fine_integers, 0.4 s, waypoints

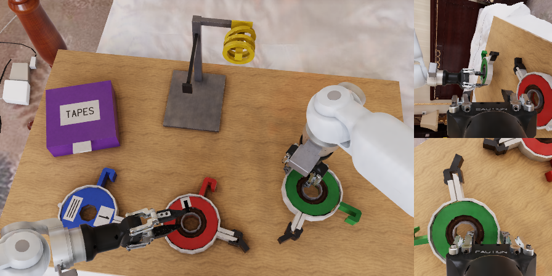R 523 -183 158, -3 3 -100, 49 87 1, 48. L 355 61 256, 45 -84 -29, -26 19 -95, 59. Camera 151 -32 1072, 44 7 -90, 17 -99 0
52311,-18279,15845,-7923,-29985,-296,4752,35522,6071,25576,-7340,22528,-17211,5879

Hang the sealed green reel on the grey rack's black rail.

50046,-13491,18796,-11682,-26674,-1796,431,35516,6069,25603,-7339,22531,-17212,5978
